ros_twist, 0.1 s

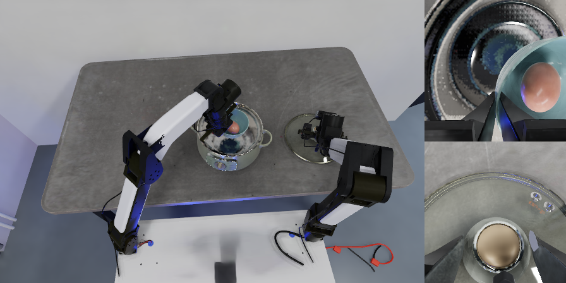R 366 -410 49, 65 -22 -72, -31 -95 1, 64. L 326 -29 150, 12 -14 -98, 67 -72 18, 3. Camera -163 18 908, 52 -1 -86, -6 -100 -2

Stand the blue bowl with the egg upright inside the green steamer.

right_twist: {linear: {x: 0.000, y: 0.000, z: 0.000}, angular: {x: 0.00, y: 0.00, z: 0.00}}
right_gripper: {position: 0.022}
left_twist: {linear: {x: 0.000, y: -0.002, z: -0.141}, angular: {x: 0.08, y: 0.11, z: -0.04}}
left_gripper: {position: 0.000}
